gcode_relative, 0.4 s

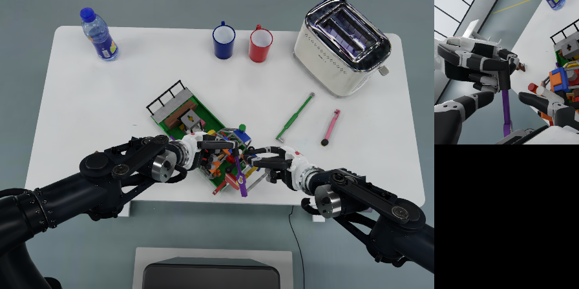R 380 -74 302, 23 92 -31, 53 -39 -76, 27, tips -8 107 204, -9 157 208, -16 119 145, -37 123 145, -55 128 144. L 399 -42 304, 9 -97 -21, 38 23 -90, 14, tips -16 127 183, -10 169 182, 1 134 131, 21 141 129, 39 150 128. Camera 182 -12 1023, 29 1 -96, 4 -100 0

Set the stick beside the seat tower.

T1 G91 G1 X0.8 Y-7.0 Z-3.1 A-1.9 B-2.3 C2.5 S32.2
T2 G91 G1 X-1.3 Y7.5 Z10.7 A-2.2 B-1.9 C-1.9 S0.0
